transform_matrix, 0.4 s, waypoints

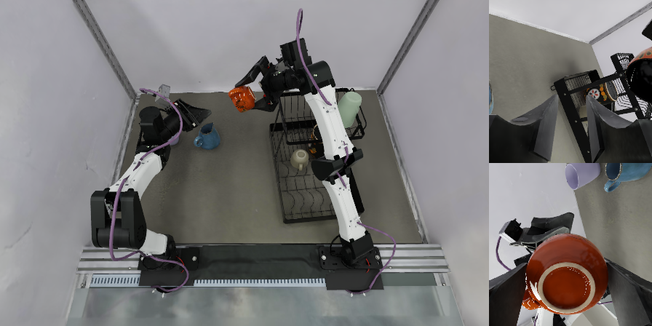R 432 32 329, 32 77 -56, -29 -48 -83, 81. L 427 176 259, 80 -59 -9, -34 -58 74, 30. Camera -154 20 962, 48 3 -88, 0 -100 -3
right matrix: 0.900 -0.291 0.324 0.432 -0.430 -0.478 0.766 0.032 -0.068 -0.829 -0.555 0.329; gripper: 0.081
left matrix: 0.492 -0.344 0.799 0.427 0.562 -0.576 -0.594 0.176 0.665 0.742 -0.090 0.259; gripper: 0.030

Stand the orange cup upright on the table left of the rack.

right matrix: 0.914 -0.297 0.275 0.434 -0.366 -0.314 0.876 0.072 -0.173 -0.902 -0.396 0.331; gripper: 0.041
left matrix: 0.456 -0.403 0.794 0.412 0.673 -0.429 -0.603 0.178 0.583 0.809 0.075 0.296
